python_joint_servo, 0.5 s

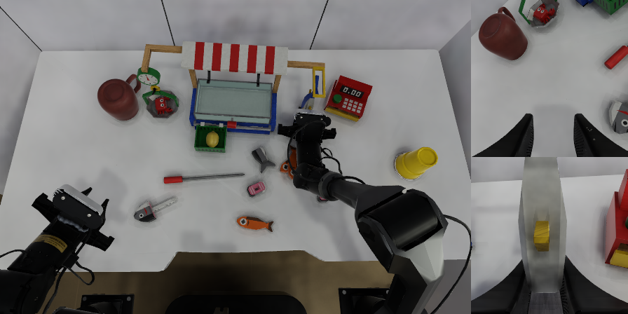R joints 25 122 -55 42 -47 -19, 489 -191 27, 93 -9 -37, -10 -99 -1, 20. L joints -10 44 -34 4 38 31, 237 274 169, 70 -10 -70, -52 -75 -41, 31. Camera 127 2 757, 31 -1 -95, -2 -100 0
right.servo_j([0.439, 2.122, -0.953, 0.737, -0.828, -0.339])
right.gripper.move(0.020)
left.servo_j([-0.170, 0.761, -0.591, 0.071, 0.659, 0.548])
left.gripper.move(0.031)

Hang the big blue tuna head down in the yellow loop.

right.servo_j([0.437, 2.033, -0.957, 0.792, -0.762, -0.424])
right.gripper.move(0.014)
left.gripper.move(0.032)
